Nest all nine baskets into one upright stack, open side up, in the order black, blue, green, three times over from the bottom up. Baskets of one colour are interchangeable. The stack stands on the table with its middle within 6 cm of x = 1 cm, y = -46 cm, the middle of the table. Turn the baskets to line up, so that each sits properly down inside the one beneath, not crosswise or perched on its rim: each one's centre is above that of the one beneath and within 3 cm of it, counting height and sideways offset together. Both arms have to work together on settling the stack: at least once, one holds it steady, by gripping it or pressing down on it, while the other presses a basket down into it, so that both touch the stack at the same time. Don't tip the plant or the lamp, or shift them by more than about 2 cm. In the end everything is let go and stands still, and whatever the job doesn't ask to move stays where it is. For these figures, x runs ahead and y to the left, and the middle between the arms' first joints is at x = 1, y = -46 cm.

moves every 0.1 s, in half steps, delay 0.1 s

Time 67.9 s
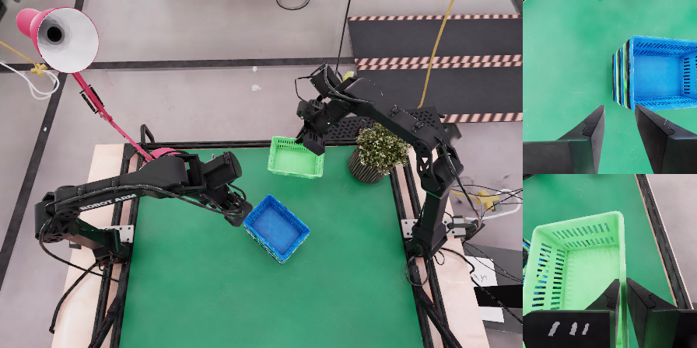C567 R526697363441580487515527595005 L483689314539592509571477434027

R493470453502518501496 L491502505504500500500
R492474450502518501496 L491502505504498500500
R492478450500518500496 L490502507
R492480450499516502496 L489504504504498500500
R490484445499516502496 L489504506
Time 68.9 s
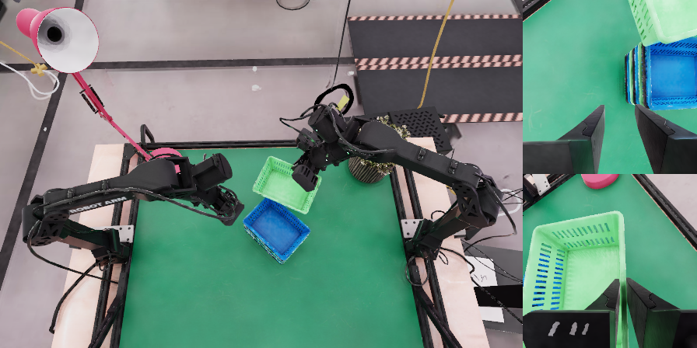C567 R522688336440580506542526587005 L478691317539591516572481433027

R490494445500518500496 L489504504504500500500
R490496445500518500496 L491502505
R488496444499518502496 L490502507504498500500
R491498448500516500496 L489502504504498500500
R493498466500510500496 L494502504
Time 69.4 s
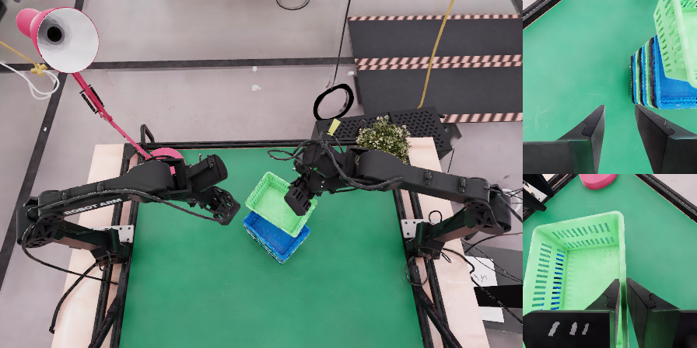C567 R519687322441580514555526580005 L475692318539590519572483433027

R494498473502508501496 L497500503
R496498474502510501496 L495500502503500499500
R496498470499510502496 L495502502
R498498484499508502496 L497502503
R498500486500506500496 L497500501502498501500
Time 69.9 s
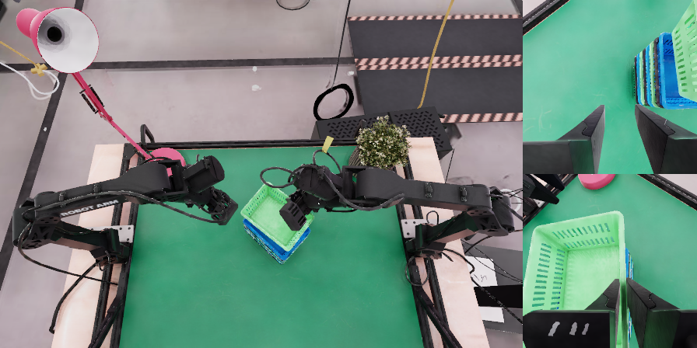C567 R518687315443580520561526575005 L474692318539590521573484433027

R498498486 L497500501
R499498488500506500496
R500498491 L497500501
R498498490500504500496 L497500501502500501500
R498498490500504500496
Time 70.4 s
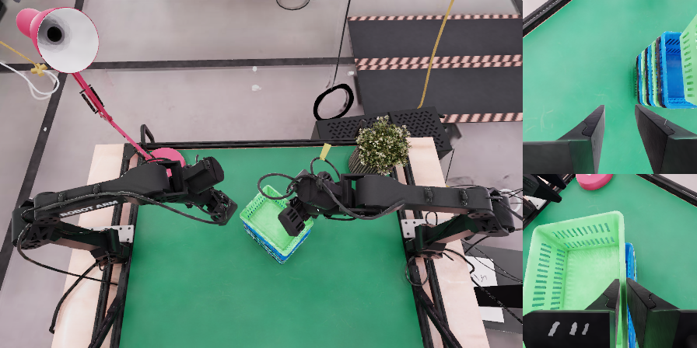C567 R517687312444580522564525572005 L474692319538590522573485433027

R498500490 L497500501
R499498493499504502496
hold
hold
hold
